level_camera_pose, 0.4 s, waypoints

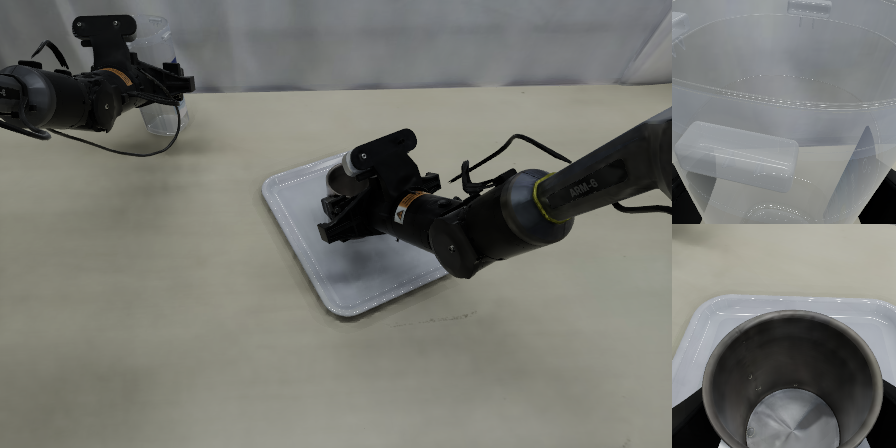R 28 433 422, -46 51 73, 84 -1 54, 69. L -278 393 638, 3 40 92, 100 0 -3, 74. Camera 488, 1 76 65, 100 -1 0
R507608356454551573584499554069 L430598409503540592600500497074

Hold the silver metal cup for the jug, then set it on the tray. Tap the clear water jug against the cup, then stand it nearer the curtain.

R507608357454549574585500553035 L430599409503540592600500497040
